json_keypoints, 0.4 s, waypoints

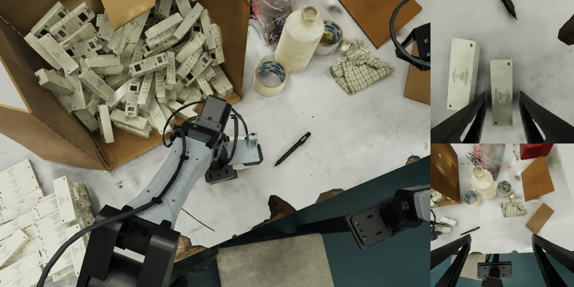R 269 -357 304, 47 -2 -88, -2 -100 1, 98. L 260 11 17, -9 -31 -95, -98 20 2, 54. Camera 100 106 754, 29 -12 -95, -37 -93 0
{"right": {"points": [212.4, -354.9, 409.9, 270.5, -298.3, 303.5, 267.7, -416.5, 304.8]}, "left": {"points": [270.4, 48.2, 130.9, 223.8, 17.9, 18.3, 296.3, 3.2, 16.6]}}

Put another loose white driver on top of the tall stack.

{"right": {"points": [212.4, -354.9, 410.0, 270.6, -298.3, 303.6, 267.7, -416.5, 304.9]}, "left": {"points": [270.5, 47.8, 130.6, 226.0, 16.8, 17.9, 295.1, 2.7, 16.6]}}
